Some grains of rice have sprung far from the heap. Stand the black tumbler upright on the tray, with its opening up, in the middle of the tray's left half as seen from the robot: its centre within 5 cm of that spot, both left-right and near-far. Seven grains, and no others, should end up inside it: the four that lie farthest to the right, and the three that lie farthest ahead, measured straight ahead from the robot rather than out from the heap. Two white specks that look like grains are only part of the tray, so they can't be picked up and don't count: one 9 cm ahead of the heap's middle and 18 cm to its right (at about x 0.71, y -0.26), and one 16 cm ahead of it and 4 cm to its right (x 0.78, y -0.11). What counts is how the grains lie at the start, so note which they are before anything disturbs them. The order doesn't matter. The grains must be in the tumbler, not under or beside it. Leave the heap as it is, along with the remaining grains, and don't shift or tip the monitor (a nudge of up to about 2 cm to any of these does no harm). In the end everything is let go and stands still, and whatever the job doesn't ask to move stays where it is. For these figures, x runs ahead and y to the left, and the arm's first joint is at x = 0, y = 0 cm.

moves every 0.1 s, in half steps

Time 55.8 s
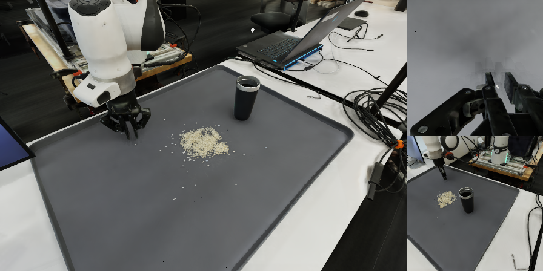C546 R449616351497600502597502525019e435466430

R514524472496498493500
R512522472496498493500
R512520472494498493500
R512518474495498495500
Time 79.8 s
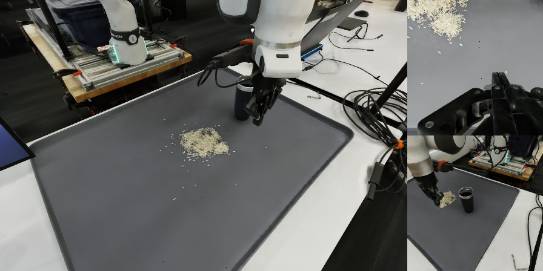C546 R540592349503600499573498568003e461481430

R471366691504498507497
R467408690504500507497
R462438678501502506497
R459458642501504506497
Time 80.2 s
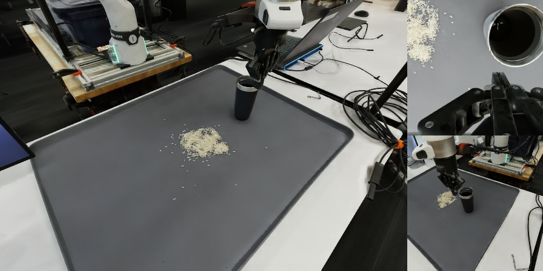C546 R541582373501600502571498570003e456467442

R462468611499506504497
R465484568497506503497
R470496538496506501497
R472512521496506501497
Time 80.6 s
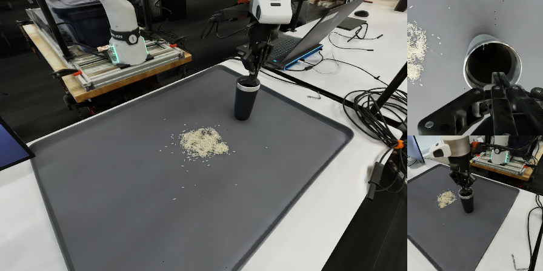C546 R540583383500600502571498570003e454464446

R476520512496506501497
R480526509496504501497
R484528504496504501497
R486522501496504501497
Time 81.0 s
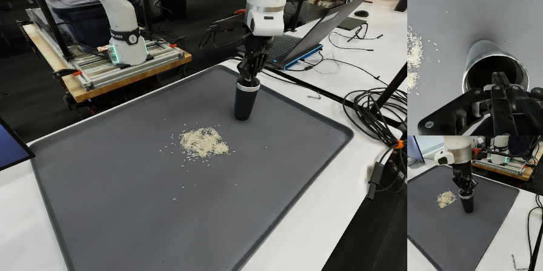C546 R539590384501600503572498570003e455465445

R488514501496504501497
R487498499494504501497
R487486499494504501497
R485478499494504501497
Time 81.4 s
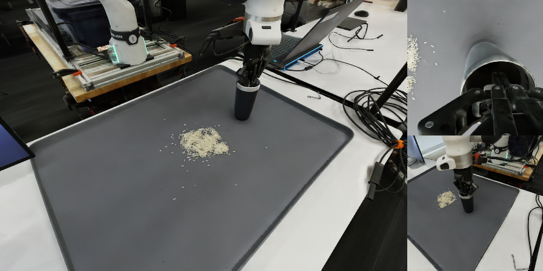C546 R539594384501600503572497570003e456466444

R485476499495504503497
R485476499495504503497
R484476500495504503497
R485476499
